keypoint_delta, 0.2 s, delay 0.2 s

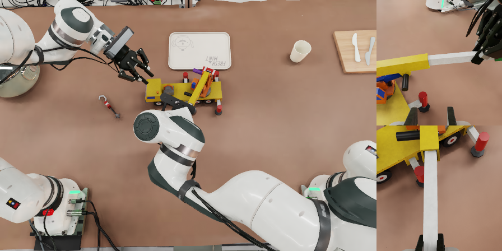R -50 872 321, 17 92 35, 89 1 -46, 15. L -162 803 488, 70 57 -43, -50 -3 -86, 34. Camera 1033, -1 94 35, 100 1 0

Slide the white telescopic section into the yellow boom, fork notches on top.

R515496519505504488480504502 L500500500502500504498500496
